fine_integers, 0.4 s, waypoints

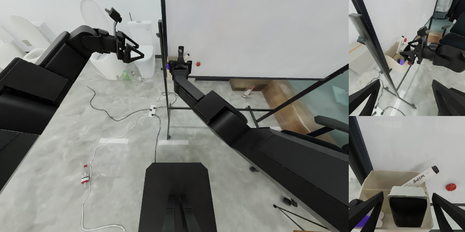R 789 -12 987, 98 -5 -20, -5 -100 2, 78. L 692 185 1104, 39 -82 -42, -90 -43 -1, 85. Base. Camera 218 26 1337, 50 0 -87, 0 -100 0
78914,-1211,98680,24047,-464,19526,7797,69216,18461,110433,18987,-12075,12207,8503,0,0,0

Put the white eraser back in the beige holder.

77780,-11,99316,24306,-582,19550,8244,69214,18449,110428,18960,-12090,12222,8478,0,-2,1
